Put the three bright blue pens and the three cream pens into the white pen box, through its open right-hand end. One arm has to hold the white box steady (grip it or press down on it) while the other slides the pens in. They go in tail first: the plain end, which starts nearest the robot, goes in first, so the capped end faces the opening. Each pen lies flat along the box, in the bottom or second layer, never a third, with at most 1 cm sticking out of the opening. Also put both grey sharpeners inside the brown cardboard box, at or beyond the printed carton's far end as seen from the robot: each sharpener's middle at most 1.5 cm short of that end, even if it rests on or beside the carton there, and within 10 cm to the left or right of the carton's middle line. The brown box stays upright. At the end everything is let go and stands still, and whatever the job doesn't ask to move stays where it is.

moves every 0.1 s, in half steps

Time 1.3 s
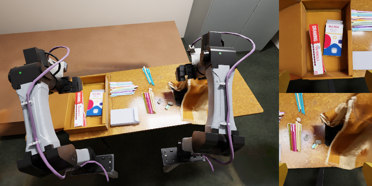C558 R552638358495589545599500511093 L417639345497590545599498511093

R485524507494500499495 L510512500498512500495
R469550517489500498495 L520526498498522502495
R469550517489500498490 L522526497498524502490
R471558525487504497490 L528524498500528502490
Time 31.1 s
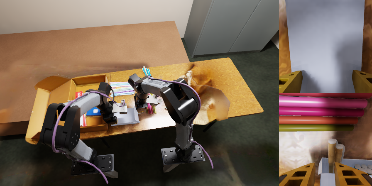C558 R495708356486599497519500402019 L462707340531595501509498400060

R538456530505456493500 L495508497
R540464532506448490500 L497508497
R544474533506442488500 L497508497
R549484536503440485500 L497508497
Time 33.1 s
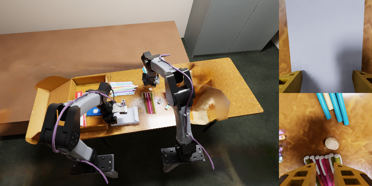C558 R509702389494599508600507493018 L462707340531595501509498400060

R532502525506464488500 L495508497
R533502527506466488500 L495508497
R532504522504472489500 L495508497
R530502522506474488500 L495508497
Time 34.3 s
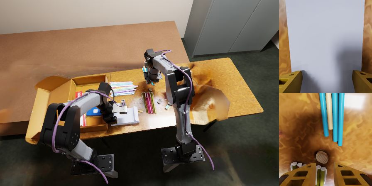C558 R512703395494599511598503522018 L462707340531595501509498400060

R520502508503498493500 L495508497
R518502506 L495508497
R511502504 L495508497
R505502503 L495508497
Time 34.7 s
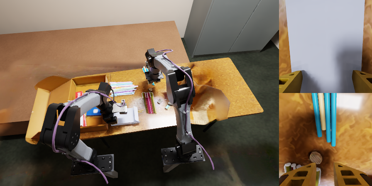C558 R515703395497599512597500522018 L462707340531595501509498400060

L497508497
L495508497
L495508497
L495508497
L497508497
R501504514 L495508497
R502510528 L497508497
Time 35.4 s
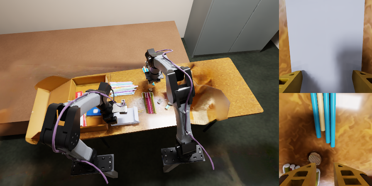C558 R515703397497599512597500523018 L462707340531595501509498400060

R503512542 L495508497
R506512544 L495508497
R506506525 L495508497
R505502505 L497508497
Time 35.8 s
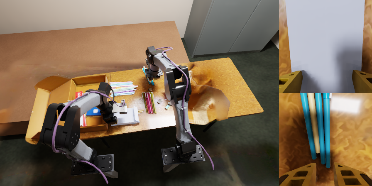C558 R515706405497599514598500522018 L462707340531595501509498400060

R504510491494500499500 L495508497
R502520489 L495508497
R502530491 L497508497
R502540491 L497508497
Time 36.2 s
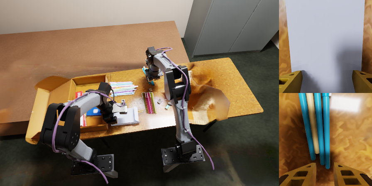C558 R515707404497599513597500522018 L462707340531595501509498400060

R502534489 L495508497
R502526489 L495508497
R501522494 L495508497
R501526494 L497508497
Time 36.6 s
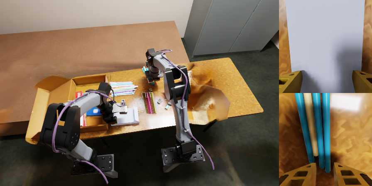C558 R515710404498599512597500522018 L462707340531595501509498400060

R501530494 L497508497
R501534494 L497508497
R501528494 L495508497
R501520494 L495508497
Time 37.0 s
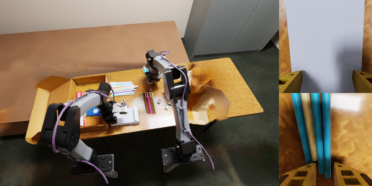C558 R515713404498599512597500522018 L462707340531595501509498400060

R501514494 L497508497
R501512494 L495508497
R500512492498502500495 L495508497
R500512492498502500495 L497508497
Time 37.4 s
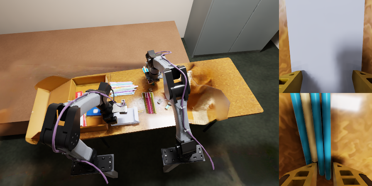C558 R515713404498599512597500522015 L462707340531595501509498400060

R502512491498502500492 L497508497
R502510491498500500493 L495508497
R500510492498500500493 L495508497
R500510492496500501495 L495508497
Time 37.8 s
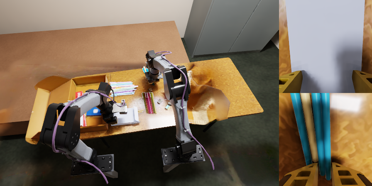C558 R515713404497599512597500522013 L462707340531595501509498400060

R500510492496502501495 L495508497
R500510492496502501505 L497508497
R502512491 L495508497
R502498491 L495508497
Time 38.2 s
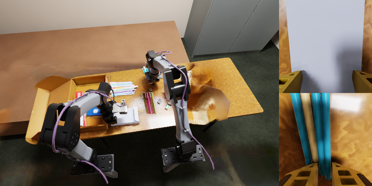C558 R515713404497599512597500522013 L462707340531595501509498400060

R500486492 L495508497
R500468492 L495508497
R501452494 L495508497
R501452496 L497508497
R500454498 L497508497
R498460502 L495508497
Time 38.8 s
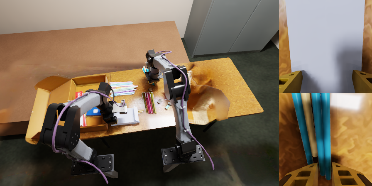C558 R516712403498599510597500522013 L462707340531595501509498400060

R498462502 L497508497
R497462505 L497508497
R497466507 L495508497
R497472505 L495508497
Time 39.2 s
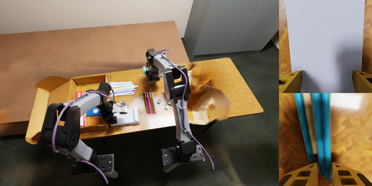C558 R516710403498599510598500522013 L462707340531595501509498400060

R498478502 L497508497
R498482500 L497508497
R497484503 L495508497
R497484503 L495508497
